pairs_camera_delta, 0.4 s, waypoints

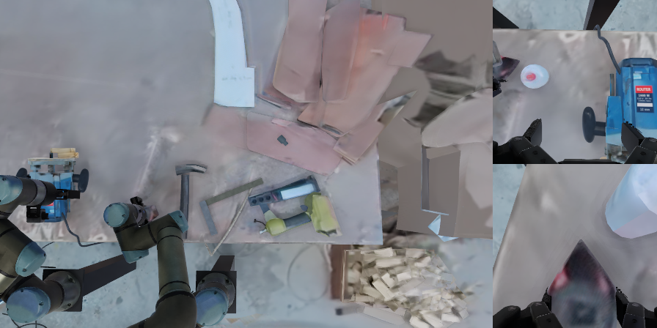R -405 206 1358, 1 14 99, -33 -94 14, 63. L -619 107 1147, 0 14 99, -100 -1 0, 87. Camera 1397, 0 -14 -99

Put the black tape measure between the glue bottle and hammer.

R: position x=+1 y=+1 z=+5 rotation rx=-0.2 ry=+0.0 rz=+0.0 grip=-38 | L: position x=+0 y=+0 z=+0 grip=+1
